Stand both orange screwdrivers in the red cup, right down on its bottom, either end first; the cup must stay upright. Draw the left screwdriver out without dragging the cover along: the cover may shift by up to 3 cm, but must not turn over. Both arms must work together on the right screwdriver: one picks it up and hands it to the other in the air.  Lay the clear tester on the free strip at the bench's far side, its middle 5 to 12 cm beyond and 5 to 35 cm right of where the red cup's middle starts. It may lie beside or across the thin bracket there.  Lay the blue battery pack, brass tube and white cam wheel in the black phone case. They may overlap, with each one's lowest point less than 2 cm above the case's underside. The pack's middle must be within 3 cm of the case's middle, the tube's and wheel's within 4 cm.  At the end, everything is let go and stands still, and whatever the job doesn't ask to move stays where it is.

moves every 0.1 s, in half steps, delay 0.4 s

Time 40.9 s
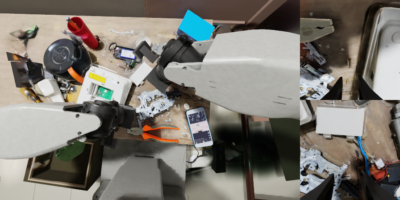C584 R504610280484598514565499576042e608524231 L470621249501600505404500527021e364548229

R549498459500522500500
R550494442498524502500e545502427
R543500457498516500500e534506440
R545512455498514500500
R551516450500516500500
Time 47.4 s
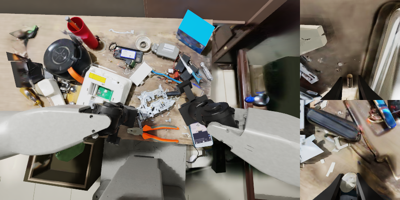C584 R531629255489598518587501549021e624533197 L471631249501600506404499527021e366553225

R462440527500494502490 L500502496500500500495
R451442543502488502490 L500502498500500500495
R458460535502490502481
R446474536502484504481 L500500496
R443486540500478502481e470498564 L500498496
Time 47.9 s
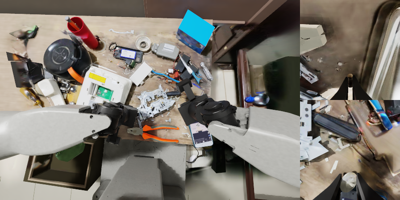C584 R530625256490598518587500549020e624533198 L471631249501600506404499528006e366553225

R447490544500478502490e469492568 L500496498
R438482554502474502490 L500486498
R436482560504472502490 L500474498
R441488552502476502490 L500470500
R439492546500476502490 L498452502
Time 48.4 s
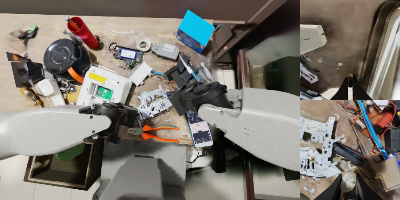C584 R520619264487598516581501559020e619533208 L471631249501600506404499528006e366553225

R439494544500474500490e455482571 L496436506502496500495
R443492546502476500490e455476571 L499432510
R437482552502474502490 L497444514502492500495
R436482558504472502490 L495454514500486500495
R444484556504476502490 L493460515500484500495
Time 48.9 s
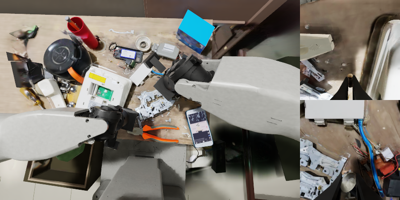C584 R507618277483598514566501575020e609532223 L471625246500600504404499527006e365553225

R439488548502476502490 L493468520502480500495
R437490548500474500490 L493476522502474500495
R443492548502474500490 L493484520500474500495
R435484550504474502490e441490544 L491484521500476498495e493482513
R435484550502474502490e438496538 L489486519498474500495e493480515
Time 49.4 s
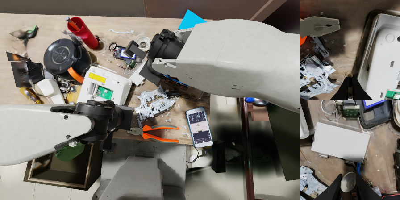C584 R494617288480597511549500587020e598527239 L470614248500600504402500517006e363550227

R441494544500478502490 L490482523500476500495
R442506538498480500490 L494478530502474500495
R439506540500480502490 L492482525500472500495
R439500546504482502490e439522518 L489486521500474500495e495484512
R452508533502490502490e454544501 L491486521500478500495e495480516
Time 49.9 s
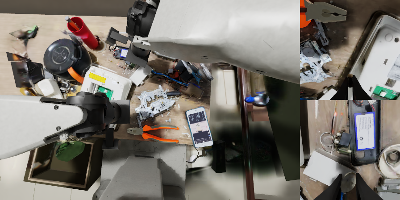C584 R482616301479597507529499596020e584523251 L469611251500600503400500496006e363548228

R463526513 L491486521500480502495
R485546493494498498490 L494482526502480500495
R486534495 L495486518502484500495
R482512503e483538487 L495492510500490500495e495482514
R480506503e489544483 L495490510500488500495e495478518
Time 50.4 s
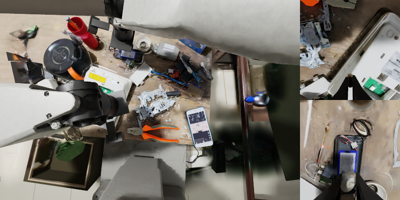C584 R469616312476597507516497599019e570524257 L467608255500600502403500475006e362546230

R487516493 L493484520500484500495
R501532480494500500490 L494480528502480500495
R497522486 L493486520500482500495
R496508494e495524488 L493490513500484500495
R492502495e497526486 L493490513500486500495e495478514
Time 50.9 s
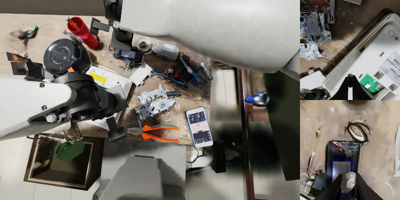C584 R467622314477597507516497599019e566531255 L467607257499600502407500463006e362543232

R493504490 L495492510500492500495e495478516
R499508486 L495488514
R497504490 L497488516
R498498494 L498494506
R498498496 L498494504
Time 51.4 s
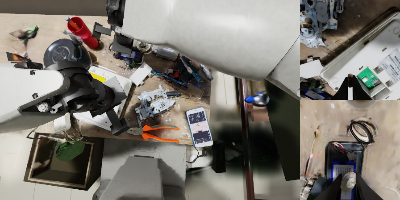C584 R467625314477597506516498599019e565536253 L466605259500600501413500451006e361542233

L498494504
L498496504
L498498504
hold
hold
hold
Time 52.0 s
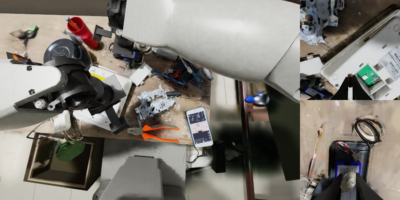C584 R467626312477597504516499599019e565536253 L466604261500600502413501450006e361540234

R500500500500498500519
R500500500500500500519
R500500502500500500517
hold
hold
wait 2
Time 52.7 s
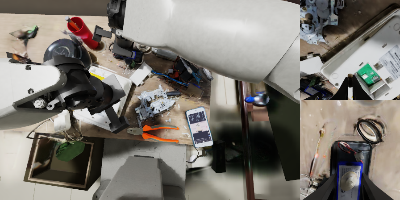C584 R467626312477597504515500599036e565536253 L465604261500600502414501450006e361540234

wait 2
R500492500
R500484500
R504456500
R506432500 L500500502500498502495e501486514
R510446505500502500500e522488499 Le501482516
R532456506502512500500e539502483 L503496520502490500495
R555466490502518500500 L506498532502480500495
R552486472496514500500 L503506520500484502495
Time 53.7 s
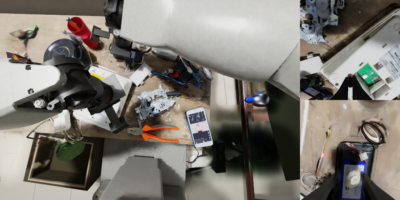C584 R466622310477597503514500599037e566535253 L465604261499600502414500450006e361540234

R567492485498516496500 L505508518498484502495
R570484503504522498500 L504508524498478502495e513490521
R569474489502524502500 L506510532500474502495e516488523
R550486493502514500500 L504502528502484502495
R559500488500516498500 L506500526502484502495
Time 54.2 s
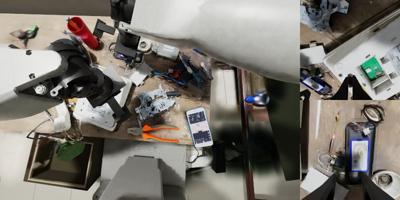C584 R475615307478597504525502597037e577530251 L466603267499600504420501441006e362538237

R565500486500520500500 L504506526500478502495
R568492473498522502500 L506508532500474502495
R555496488500516500500 L505506518498484502495
R560498492500518498500 L505506518498484502495e513492517
R563496486500520500500 L506508524498478502495e515492519
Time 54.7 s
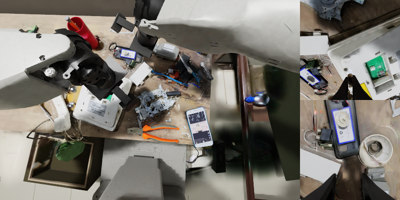C584 R489612305479597510540500592037e589522248 L466604273497600504431501427006e365538240

R566494473498522502500 L505506538500474502495
R555502482498516500500 L506502528502484502495
R561504486500518500500 L505504522500484502495
R563498484500522500500 L506508526500480502495
R568496471498524502500 L508510534500476502495
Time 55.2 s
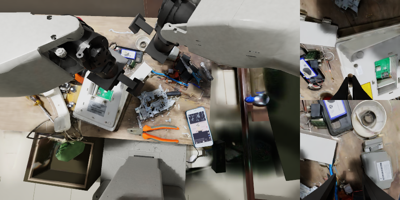C584 R502610301480597513554500584037e600521241 L466605280495600502446499416006e368538243

R555504480498516500500 L505508522500486502495
R559504484500516498500 L510514523500492502495
R563500482500520500500 L513522537498492502495
R566494475500524502500 L519526549498490502495
R555502482498516500500 L516518531500494500495
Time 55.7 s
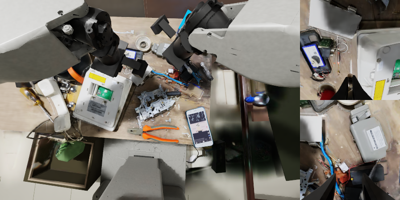C584 R517610297483597516568500574037e610521230 L467605289494600503461501408006e372539245

R559502486500516500500 L518522531
R563498484500520500500 L517534541
R571494477500524500500 L522542557
R557500482500518500500 L518528531
R557506486500514500500 L517534519
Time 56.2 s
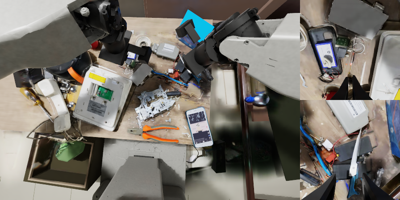C584 R531610293487597518578499562037e619520219 L470609298493600503467500406006e378541248

R559508484500512500500 L513546517
R559506482500512500500 L511556521
R545506487500510500500 L511540507
R536516494 L508530497
R524524496 L504524498e513518491
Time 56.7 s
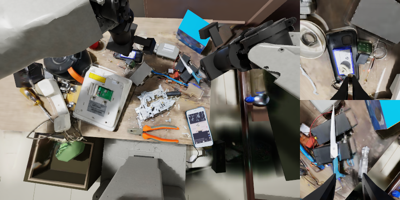C584 R545610289489597520586499551037e625518210 L473616308493600503467501406006e385543250

R518524497 L504522496e513520491
R518524495 L503526492
R514518497e501512488 L505522490
R510512499e499512490 L504514494
R506514496 L504506496
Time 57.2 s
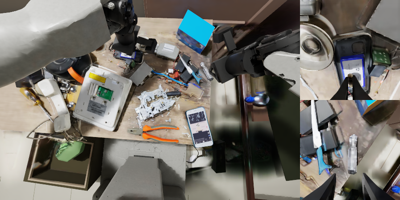C584 R553612287490597521589500546037e628517204 L474623312494600504467501405006e390547249

R504516498 L504506496
R502516504 L504506496
R500518502 L504506496
R498516500 L504506496
R494508500 L504504498e506510496
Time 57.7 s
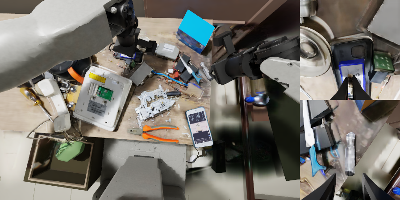C584 R555616287489597521589500546037e628519203 L474626311493600503467500405006e391549248

R496502500 Le506508494
L500504496
L500504496
L498500500
hold
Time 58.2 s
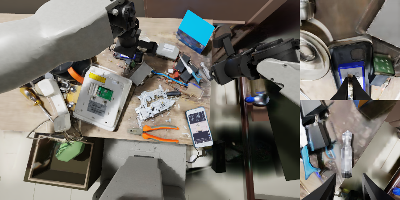C584 R556619287490597521589499546037e628519203 L474626311493600503467501406006e391550248

hold
R498504502 L498500500500500500515
R496506502 L500500500500500500515
R496512504 L500500500500500500513
R496518504
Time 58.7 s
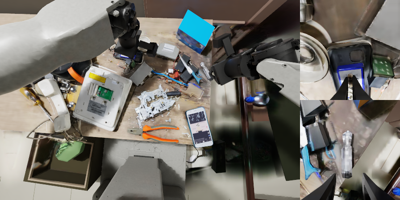C584 R556619287490597521589500546037e628520203 L474627311493600503467500406006e392550248

R494524504 L500494500
R492528505 L500490500
R492530505 L500464502
R492530505 L498440502
R496524504 L492422497
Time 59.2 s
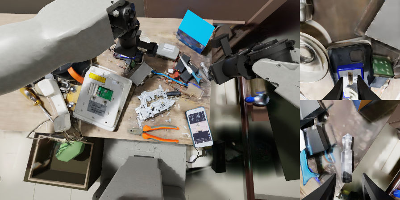C584 R555621289490597521589499545037e627521204 L474627311493600502467500406019e391550248

R496518502e492518499 L486418495
R498512502e496516496 L481434491
R500512496 L475444480
R500508496 L470446468
R502504500 L465446462
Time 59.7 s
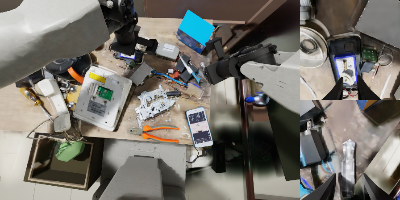C584 R554627290490597521589499546037e624524207 L474617308493600501467499406019e388547249

R502504500 L466454468
L470460478
L479468481
L483474483e474470504
R500502498 L487478487e478468505
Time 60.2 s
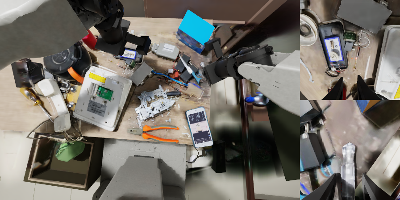C584 R554628290490597521589500545037e624526206 L468603301493600501467499406019e378541248

R500502498 L488478495
L490480501
L492484497
L493486492
L493486492e488476507
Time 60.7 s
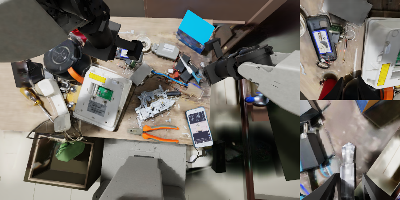C584 R554629290490597521589500545037e624526206 L464598295493600501467498406019e371535247

L494486494e488474507
L492486503
L497490508
hold
hold
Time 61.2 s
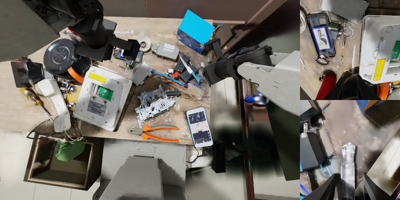C584 R554629290490597521589500545037e624526206 L462595293493600501467499406019e369533247

hold
R500500500500502500463
R500502500500502500463
R500500500500500500477
R500500500500500500487
R500500502500500500487
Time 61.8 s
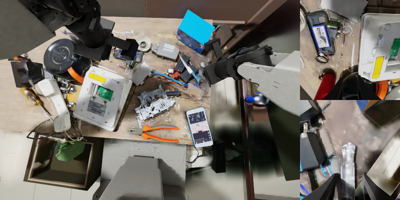C584 R554629290490597521589500545030e624526206 L462594293493600501467499406019e368531247

R500500502500500500487
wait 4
R500492500
R500484500
R494456504
R491430509
R476420530502490502490
R469426544504482500490
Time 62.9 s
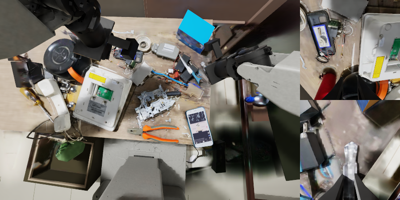C584 R553629290490597521589499545014e624526207 L462594294493600502467499406019e368531247

R453458547504472498490
R435478548504466500490
R448490536504474500490
R452492535502474500490
R451492541502468498490
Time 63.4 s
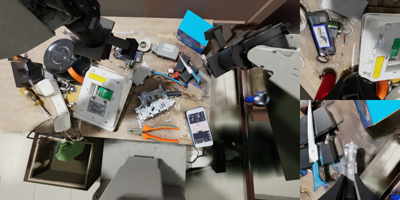C584 R549616294488597519585500552014e624522209 L462594294493600502467499406019e368531247

R467492542504478496490
R449484546506476500490
R439486542504468502490
R459490541504474498490
R451484545504474500490
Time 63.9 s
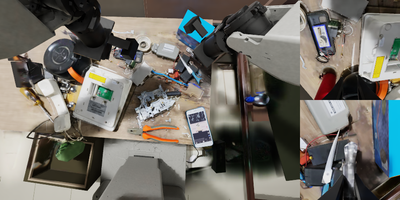C584 R537616303485597517569498572014e617521222 L462594294493600502467499406019e368531247

R443486546504468500490e457504545
R461490543506476498490e466514528
R452496535504476500490
R444504528500468500490
R462500531502476498490e460512529
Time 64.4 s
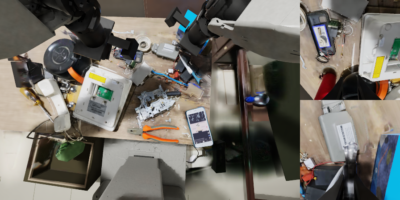C584 R525614311481597514550498587014e608518234 L462594294493600502467499406019e368531247

R449484548506476500490e454520529
R441490546504470502490
R466510528500478496490
R464516536500484498490e451530521
R463522549500486500490e441546516
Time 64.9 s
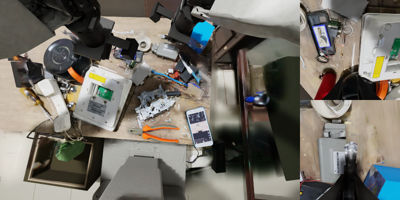C584 R514613320479597512529495596014e598520243 L462594294493600502467499406019e368531247

R474528554504492500490
R480546525
R481546517
R492538525e460544497
R493528520e467544492
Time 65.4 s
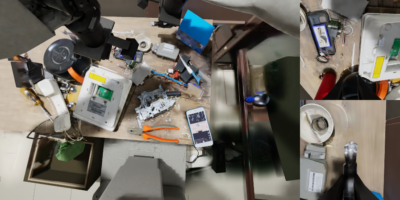C584 R507614333479597511513491599014e586524249 L462594294493600502467499406019e368531247

R493530511
R496528498
R494516500
R498514500
R498514502e489522493
